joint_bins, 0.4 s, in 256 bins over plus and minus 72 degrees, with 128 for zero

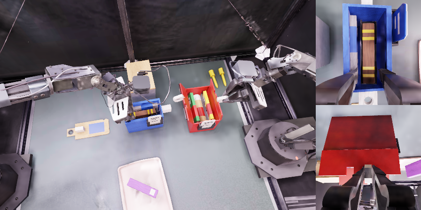R joints -76 -35 58 46 62 -95, 154 -295 148, 1 66 -75, -100 2 1, 10. L joints 25 18 5 -14 51 26, 168 14 101, -9 -31 -95, -99 -5 11, 30. Camera -122 -38 732, 43 -6 -90, -14 -99 0

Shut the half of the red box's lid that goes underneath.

165 138 110 86 126 186 38 128 128 128 128 128 128 156
